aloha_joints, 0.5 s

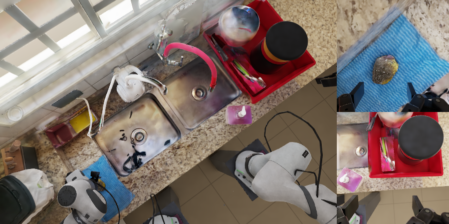R joints 9 -67 -41 -130 -34 88 -18, 201 -590 462, 26 -2 -97, -8 -100 0, 88. L joints 8 0 11 -157 8 155 -37, 368 412 73, -4 5 -100, 74 -67 -6, 74. Camera 318 16 1214, 13 -9 -99, -58 -82 0
[0.134, 0.001, 0.194, -2.733, 0.137, 2.702, -0.642, 0.83, 0.154, -1.162, -0.707, -2.269, -0.585, 1.535, -0.306, 1.00]

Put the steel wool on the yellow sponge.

[0.144, -0.001, 0.203, -2.734, 0.162, 2.726, -0.622, 0.84, 0.154, -1.162, -0.707, -2.269, -0.585, 1.535, -0.306, 1.00]
